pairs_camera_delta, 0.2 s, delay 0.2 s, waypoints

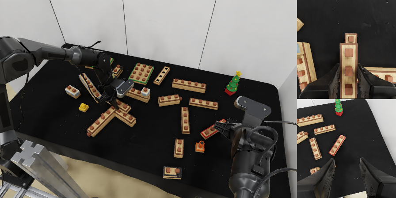R 262 94 585, 31 2 95, 88 37 -29, 47. L -121 19 828, 23 71 66, -56 65 -51, 31. Camera 736, 0 -63 -77

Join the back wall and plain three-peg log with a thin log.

R: position x=+0 y=+0 z=+0 rotation rx=-0.3 ry=+0.3 rz=-0.3 grip=+1 | L: position x=-6 y=+12 z=+10 rotation rx=-0.9 ry=-0.7 rz=+0.2 grip=-31
